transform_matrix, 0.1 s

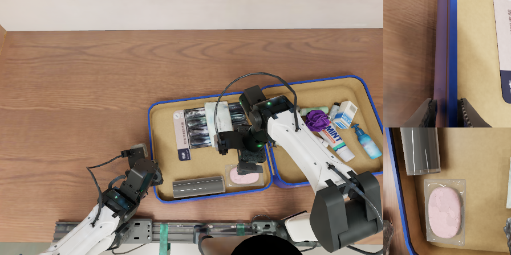R 209 -108 130, -22 25 -94, 97 4 -22, 94. L 206 160 44, 64 -16 -75, 14 -94 32, 15. Camera 18 16 914, 34 2 -94, 1 -100 -2
right matrix: 0.022 0.974 -0.225 0.209 0.969 0.035 0.246 -0.108 0.247 -0.223 -0.943 0.130; gripper: 0.094
left matrix: 0.755 0.143 0.640 0.206 0.311 -0.937 -0.157 0.160 0.578 0.318 -0.752 0.044; gripper: 0.015

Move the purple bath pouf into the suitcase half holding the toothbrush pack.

right matrix: -0.001 0.987 -0.161 0.232 0.972 0.038 0.230 -0.148 0.233 -0.156 -0.960 0.138
left matrix: 0.755 0.142 0.641 0.206 0.310 -0.938 -0.157 0.160 0.578 0.317 -0.752 0.044; gripper: 0.008
